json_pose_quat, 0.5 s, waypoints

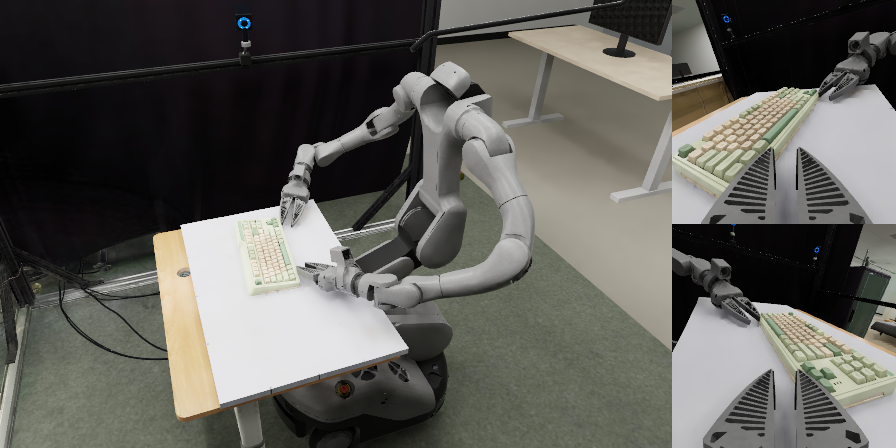R 439 -237 40, 47 84 -29, 88 -44 17, 28. L 458 27 41, 43 -85 -30, -90 -40 -17, 28. Camera 790 1256 1074, -28 -78 -56, -94 34 0
{"right": {"position": [0.439, -0.237, 0.040], "rotation": [0.256, -0.654, -0.466, -0.538], "gripper": 0.028}, "left": {"position": [0.458, 0.027, 0.041], "rotation": [0.262, 0.646, -0.484, 0.530], "gripper": 0.028}}

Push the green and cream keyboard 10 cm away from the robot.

{"right": {"position": [0.470, -0.256, 0.044], "rotation": [0.248, -0.654, -0.467, -0.540], "gripper": 0.030}, "left": {"position": [0.479, 0.044, 0.043], "rotation": [0.259, 0.648, -0.479, 0.532], "gripper": 0.030}}
